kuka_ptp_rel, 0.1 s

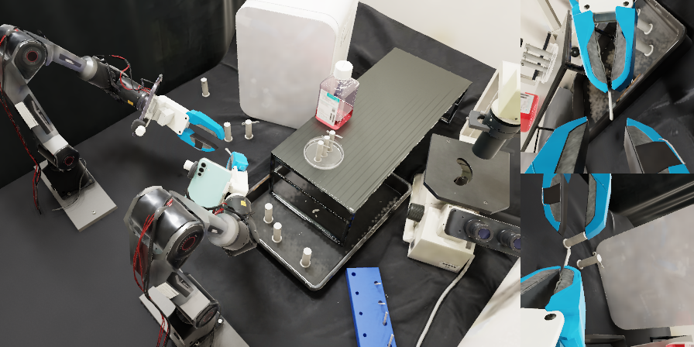R joints 2 83 -14 -61 -58 99, 312 -47 120, 61 74 -28, 54 -12 83, 2. L joints 9 90 -32 91 -66 161, 311 17 135, 33 -88 -35, -53 14 -84, 30. Camera -108 -562 904, 44 44 -79, 71 -71 0

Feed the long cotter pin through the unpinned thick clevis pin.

R: PTP_REL {A1 0.01, A2 0.16, A3 0.03, A4 0.11, A5 -0.11, A6 -0.17}
R: GRIP(0.0)
L: GRIP(31.2)
